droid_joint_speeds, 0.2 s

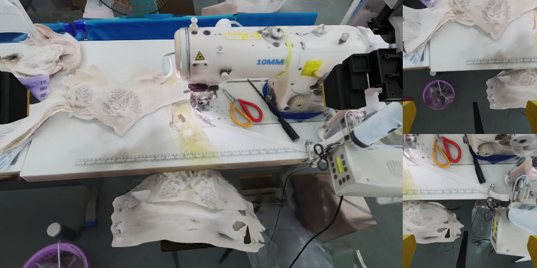R joints -13 78 99 -85 -5 -11, 274 -280 305, 46 -2 -89, -2 -100 1, 94. L joints 12 77 98 -83 7 12, 278 267 308, 49 -2 -87, -3 -100 1, 94. Camera 53 2 554, 55 -9 -83, -9 -99 4

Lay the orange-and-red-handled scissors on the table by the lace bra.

[0.13, -0.11, -0.26, 0.20, 0.02, 0.02, 0.43, 0.00, 0.00, 0.00, 0.00, 0.00, 0.00, 0.00]
